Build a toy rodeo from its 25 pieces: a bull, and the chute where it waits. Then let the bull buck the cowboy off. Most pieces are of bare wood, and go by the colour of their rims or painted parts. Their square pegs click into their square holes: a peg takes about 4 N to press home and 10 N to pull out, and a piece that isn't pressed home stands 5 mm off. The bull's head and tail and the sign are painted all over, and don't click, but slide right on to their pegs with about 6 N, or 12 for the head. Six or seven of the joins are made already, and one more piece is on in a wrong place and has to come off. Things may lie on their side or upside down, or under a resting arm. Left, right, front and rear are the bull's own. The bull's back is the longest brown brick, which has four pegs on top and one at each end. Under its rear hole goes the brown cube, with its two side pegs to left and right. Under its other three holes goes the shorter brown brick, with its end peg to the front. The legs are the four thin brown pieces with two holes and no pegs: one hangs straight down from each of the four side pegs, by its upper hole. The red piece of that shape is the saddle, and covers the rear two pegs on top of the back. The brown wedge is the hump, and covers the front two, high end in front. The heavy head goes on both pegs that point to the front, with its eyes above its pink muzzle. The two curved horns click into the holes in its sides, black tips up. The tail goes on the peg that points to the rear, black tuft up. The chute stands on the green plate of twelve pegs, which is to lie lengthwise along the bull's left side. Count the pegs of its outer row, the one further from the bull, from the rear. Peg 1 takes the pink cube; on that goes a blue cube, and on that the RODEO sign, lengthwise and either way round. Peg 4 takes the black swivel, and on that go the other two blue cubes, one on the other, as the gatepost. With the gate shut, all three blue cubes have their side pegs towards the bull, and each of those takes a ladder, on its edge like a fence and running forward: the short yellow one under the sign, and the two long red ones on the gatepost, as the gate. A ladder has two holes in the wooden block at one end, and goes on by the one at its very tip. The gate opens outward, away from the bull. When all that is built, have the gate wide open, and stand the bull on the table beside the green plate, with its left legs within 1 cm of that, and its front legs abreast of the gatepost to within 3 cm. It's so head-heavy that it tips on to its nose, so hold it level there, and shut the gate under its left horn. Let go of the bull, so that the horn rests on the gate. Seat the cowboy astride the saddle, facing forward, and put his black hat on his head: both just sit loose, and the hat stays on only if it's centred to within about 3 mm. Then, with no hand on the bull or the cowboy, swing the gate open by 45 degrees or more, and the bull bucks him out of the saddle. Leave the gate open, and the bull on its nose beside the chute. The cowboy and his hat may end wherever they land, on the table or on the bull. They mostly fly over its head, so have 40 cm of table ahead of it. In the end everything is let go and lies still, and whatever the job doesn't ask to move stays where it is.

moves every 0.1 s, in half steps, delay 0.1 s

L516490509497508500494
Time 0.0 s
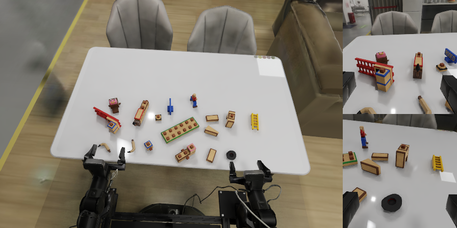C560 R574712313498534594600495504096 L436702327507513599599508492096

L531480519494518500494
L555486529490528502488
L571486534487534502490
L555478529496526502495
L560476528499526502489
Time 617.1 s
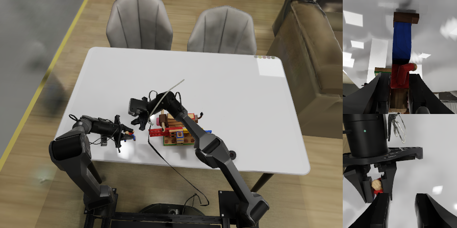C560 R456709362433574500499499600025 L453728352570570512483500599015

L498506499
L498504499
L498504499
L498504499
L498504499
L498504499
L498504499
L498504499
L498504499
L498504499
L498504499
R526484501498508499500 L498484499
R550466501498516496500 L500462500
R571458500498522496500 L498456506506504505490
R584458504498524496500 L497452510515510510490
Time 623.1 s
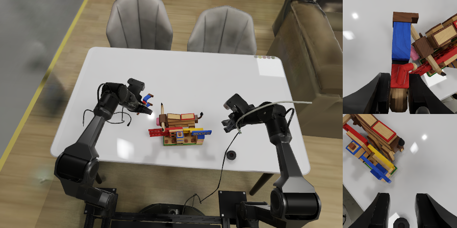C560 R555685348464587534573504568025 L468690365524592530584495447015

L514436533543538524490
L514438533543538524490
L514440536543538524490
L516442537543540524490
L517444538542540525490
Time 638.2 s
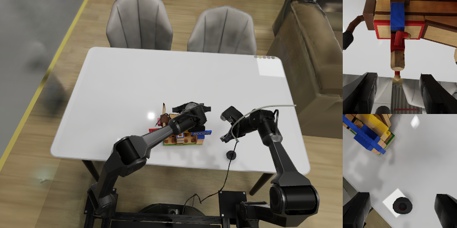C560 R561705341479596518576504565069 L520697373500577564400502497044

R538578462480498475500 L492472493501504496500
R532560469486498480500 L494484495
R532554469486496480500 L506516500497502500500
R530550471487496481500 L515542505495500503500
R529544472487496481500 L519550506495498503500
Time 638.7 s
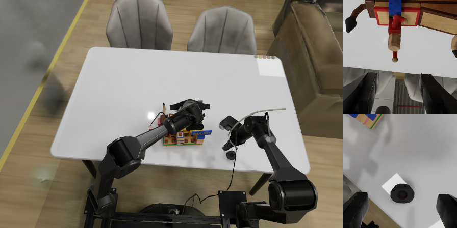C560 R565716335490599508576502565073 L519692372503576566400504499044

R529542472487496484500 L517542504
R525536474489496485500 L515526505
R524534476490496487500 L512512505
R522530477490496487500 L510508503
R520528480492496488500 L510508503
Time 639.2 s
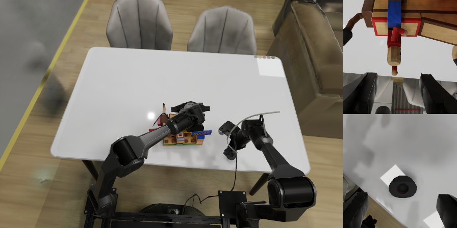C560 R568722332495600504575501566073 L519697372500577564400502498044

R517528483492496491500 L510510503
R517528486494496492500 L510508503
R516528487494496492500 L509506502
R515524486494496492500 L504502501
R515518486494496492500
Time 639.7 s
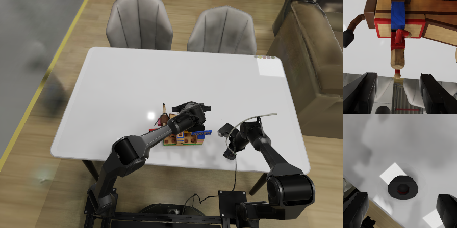C560 R568725331497600502575501566073 L520698373501577564400503498044

R515514486494496492500
R515512486494496492500
R515510486495496493500
R513508488495498493500
R509504492
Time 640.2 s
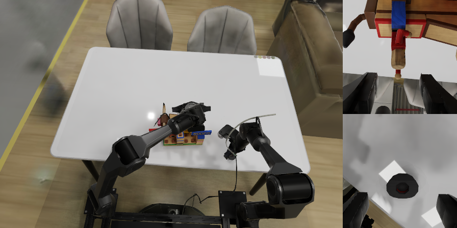C560 R570727330499600501574500567073 L520698373501577564400503498044

R504502495
hold
hold
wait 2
R500516500
R497530500
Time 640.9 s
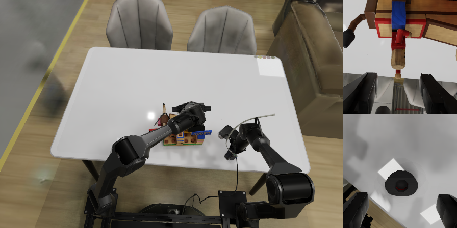C560 R570728330500600500574500567073 L520698373501577564400503498044

R497530500
R499528504
R499524504
R500524503
R500516503
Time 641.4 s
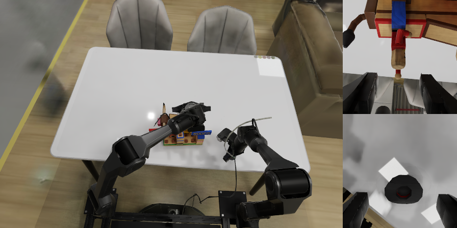C560 R570733329501600499574500567073 L520698373501577564400503498044

R500514503
R500514503
R500516503
R500518503
R500516503
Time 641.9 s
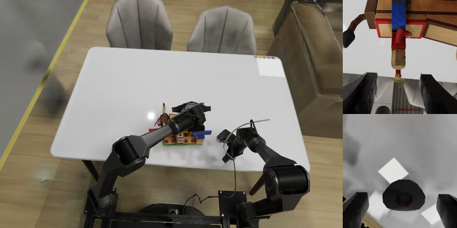C560 R570737329501600499574500567073 L520698373501577564400503498044

R499510502
hold
hold
hold
R502500501502500501460
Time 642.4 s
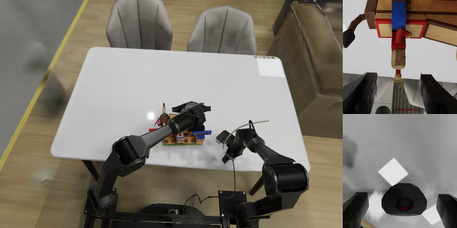C560 R570739329501600499574500567073 L520698373501577564400503498044

R502500501502500501460
R500498500502500501460
R499498502502500501460
R499498502502500501460
R500498500502500501460
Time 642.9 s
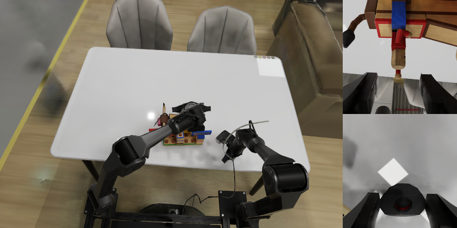C560 R570739330500600500574500567048 L520698373501577564400503498044

hold
hold
hold
hold
R500500500 L496486505499494489500
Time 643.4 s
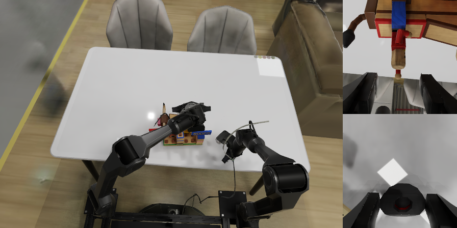C560 R570739329500600500574500567048 L520698373501577564400503498044

L491472511497488479500
L478468513494478471500
L466468515492470467500
L459478514490464465500
L458486512487462465500
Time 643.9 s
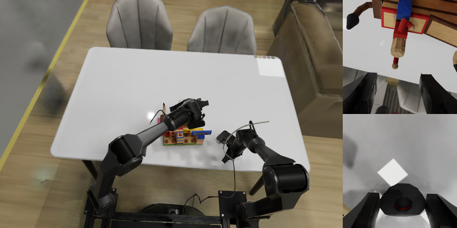C560 R570739329500600500574500567048 L518695374505579562402517486044

L458496509486462467500
L459502507485462469500
L459504504483462467496
L461504503483462467500
L462504501483460467500
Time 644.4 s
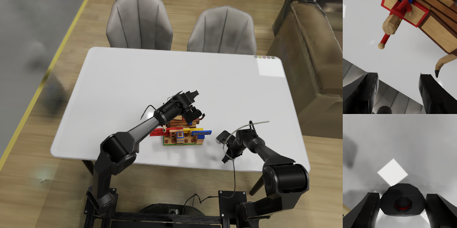C560 R570739329500600500574500567048 L510693376506582556416534459042

L465504501485460469500
L466504500485460469500
L466506500484460470500
L466506497482460469500
L466508497482460469500
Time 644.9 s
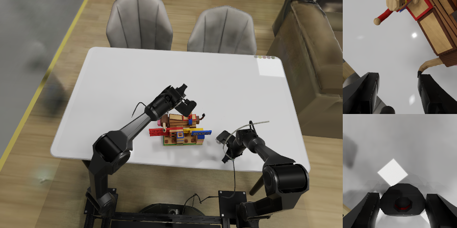C560 R570739329500600500574500567048 L502693377507586551438544435041

L466510494482460469500
L468510494482460469500
L471508494482458469495
L474508493482458469495
L475508492482458469500
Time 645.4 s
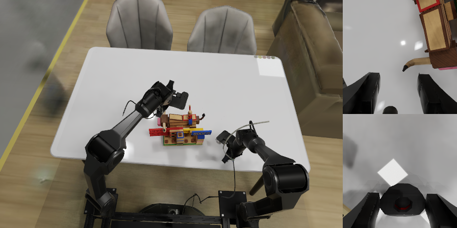C560 R570739329500600500574500567048 L495693377509588546468546417038

L475508489482460469500
L477508490482460469500
L478508492482458469500
L480508493483458467500
L481508492482458466500
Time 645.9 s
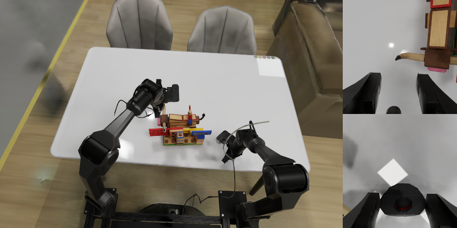C560 R570739329500600500574500567048 L488693376512590541501541409037

L482506493482458466500
L487504494482458466500
L487504494483458467500
L488506492483460467500
L488506492483460467495
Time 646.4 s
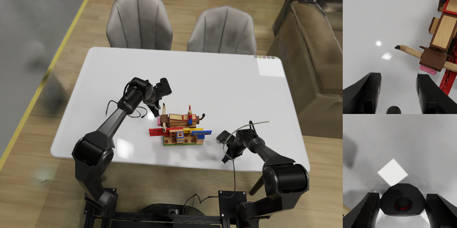C560 R570739329500600500574500567048 L482692375517591537534530411037

L490506494483458464495
R500482500 L491504495483458464500
R500462500 L491504495483458464500
R499442507503498500490 L493502496483458464500
R498428511506498500490 L494502495483458464500
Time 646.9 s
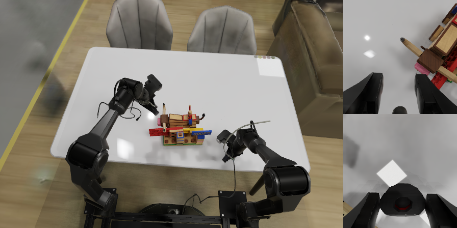C560 R570736330500600502574498567048 L477692374522591535563515423032

R498418517510498501490 L495502496482460466500
R497412519514498502490 L498502496483464467500
R500424516513498500490 L501504498487472473500
R500424513514500502490 L503504497488474474500
R500418513517500502490 L504504498488474474500
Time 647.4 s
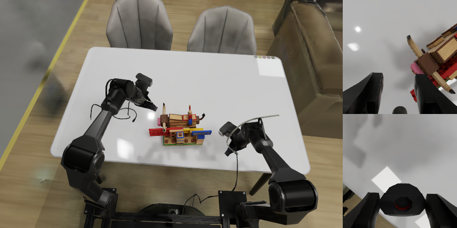C560 R569721334499599511574493567048 L474691373527590535581499441032

R500410516520500501490 L504504498487472473500
R500432513514498502490 L508504499490480478500
R492432512515496505490 L507504501490480475500
R486426517518494507490 L507504501490478475500
R479412519522494508490 L504502501487474473500
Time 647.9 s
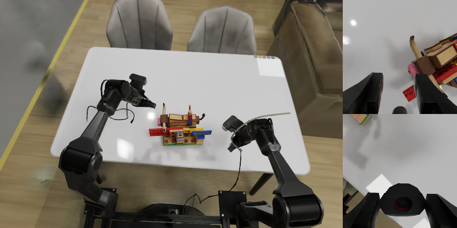C560 R569707336498598521574487566048 L472690372530589535588488454032

R484434515516496506490 L508504499490480478500
R468446522513490509490 L508502499490480475500
R449450532514484515490 L507504498488478474500
R432444542516478519490 L504502501488474471500
R447460534511484515490 L509502502491482477500
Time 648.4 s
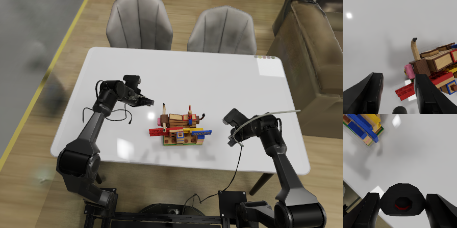C560 R564694339490594531571485568048 L470689371533588535592478469032

R442468534510482516490 L509502502491480477500
R432468539510480519490 L509502502488478474500
R418464546510476522490 L506502502486474470500
R410462549512474526490 L506500502486472470500
R407462550512474526490 L506500502486472470500
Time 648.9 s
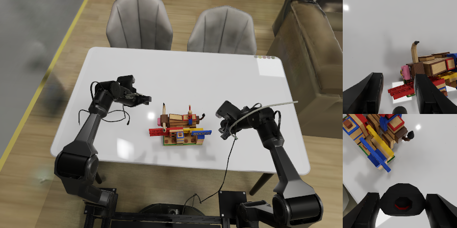C560 R553689345475591533563489577048 L468688371536586536593468484032

R406462548513476527490 L506498502486472470500
R431468538511484520490 L510500503490480475500
R431468538513484522490 L510500503490480475500
R421464540513482525490 L510500503489478472500
R407460547515480529490 L507500504488474468500
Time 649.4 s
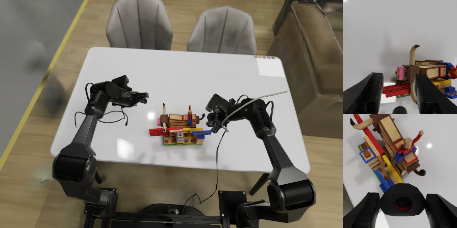C560 R539686351460586530553495585048 L466687371538584538591458500032

R425464538513486525490 L509502505491482474500
R422464536515486526490 L509500505491482474500
R416460536515484529490 L509500505489478472500
R404456541517482533490 L507498504486474470500
R422458533513486527490 L510500506489480472500
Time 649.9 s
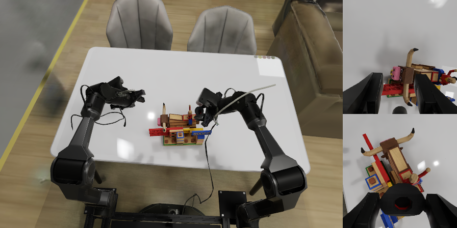C560 R526685358446580528543498590048 L464686370541582540585450515032

R420456532513488527490 L510500506489480472500
R413454531514488530490 L508498507488478471500
R402452534514486536490 L506496505488476468500
R420454526514490530490 L509498508489480472500
R418452525514490533490 L510500506489480472500
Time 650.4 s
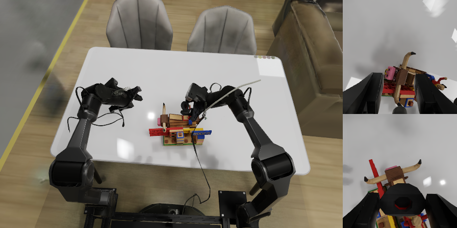C560 R512685364434571524534500594048 L462684370543580541577443529032

R413450525515490534490 L509498508489478470500
R401446529514488539490 L508496507487476465500
R422446520512492532490 L509498508491482471500
R422446520511492533490 L509498508491480471500
R415446519511492536490 L508496509489478470500
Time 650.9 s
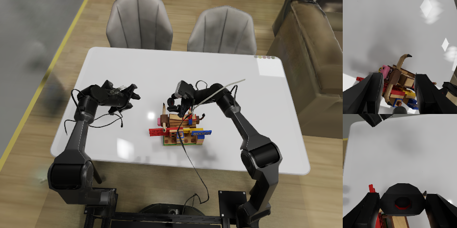C560 R497686369423561520526501596048 L461683370546577544566438541032

R403444524512492542490 L506496508486474467500
R422442514511494536490 L508496509489480470500
R423442513511496536490 L508498509489480470500
R419442515510496538490 L508496509489480467500
R409442517510496540490 L508494509487476465500
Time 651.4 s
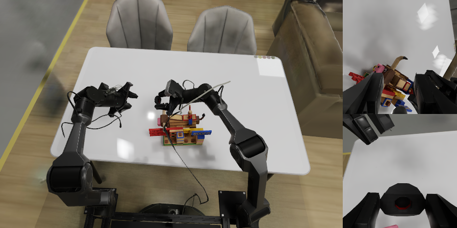C560 R483689374414549517521503598048 L459682369547575546554434552032

R428440510508498536490 L509496511489482470500
R436438503508498533490 L508496509491480468500
R443432501508498533490 L506496511489478467500
R446428501508498533490 L506494511487476465500
R459426499508500528490 L508496512491482468500
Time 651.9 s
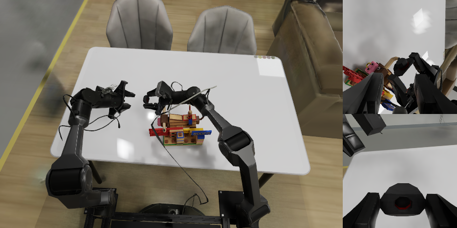C560 R469694378408537516519504598048 L457681369549572549537432563032

R473420495508500525490 L505494512489478464500
R484414488509500521490 L501492511486470459500
R489410488507500519490 L498488514484464452500
R490412487507498519490 L498488514484464452500
R492412488507498519490 L503492515488474458500
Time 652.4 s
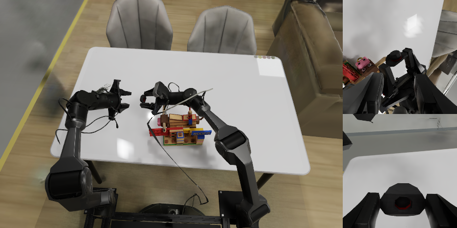C560 R467695379408534517520504598048 L455679370550567554513432572032

R493412486507498519490 L511500518492482467500
R493422486505498515490 L519506521494488474500
R496442486505498510490 L522508524494490474500
R496470489503498505490 L520508523494492476500
R498492493 L520510520493494478500
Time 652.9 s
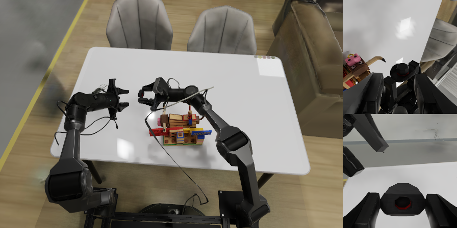C560 R466684379405526519520502598048 L454678371550564558502432574032

R500504497 L518510516494496479500
R500510500 L518512516493498481500
R500508500 L517512514493498481500
R500508500 L517510514494498482500
R502508501 L516506512496498483500
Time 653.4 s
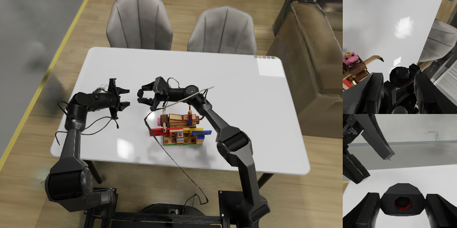C560 R466684378405526518519502598048 L455679372552563557498434575032

R502506501 L512502508498498487500
R500504500 L509498505499500492500
L504496501
hold
hold
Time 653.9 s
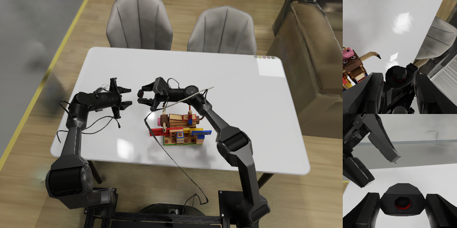C560 R466684378405526518519503598048 L456680373555561557494435576032

hold
hold
L513506509502496504500
L524512518502494507500
L523514520501494508500
L516518522499494507500
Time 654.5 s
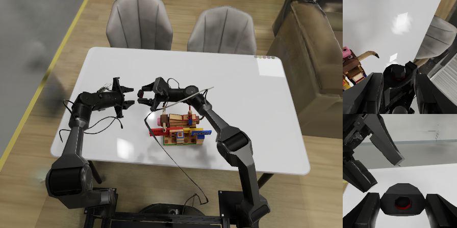C560 R466684378405526518519503598048 L459680375554561558495434575032

L509518521500496506500
L507514522
L503508515
L502504513
L504504514
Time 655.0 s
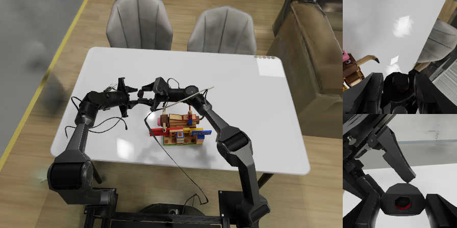C560 R466684378405526518519503598048 L462684378552563558495435576032

L505506515
L505506515
L505504515
L504498511
L501494508
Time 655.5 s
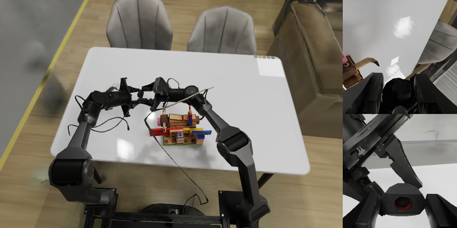C560 R466684378405526518519503598048 L464687379552564557495436576032

L498492506
L498490506
L496490505506498502467
L496490505506498502467
L500494500503500503480
